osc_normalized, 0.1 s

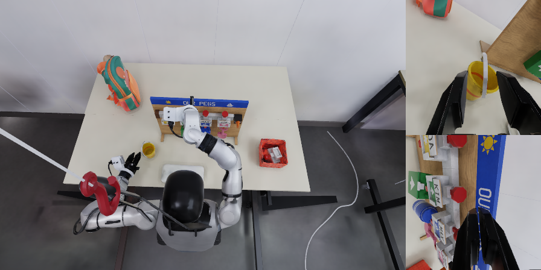R 387 34 328, 69 18 -71, 71 2 70, 0. L 274 275 99, 95 -21 -23, -8 -87 49, 31. Camera -107 -45 1069, 46 1 -89, 4 -100 1

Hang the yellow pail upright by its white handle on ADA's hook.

[0.000, 0.000, 0.000, 0.000, 0.000, 0.000, 1.00, -0.002, 0.002, -0.010, 0.000, 0.008, 0.001, 0.24]
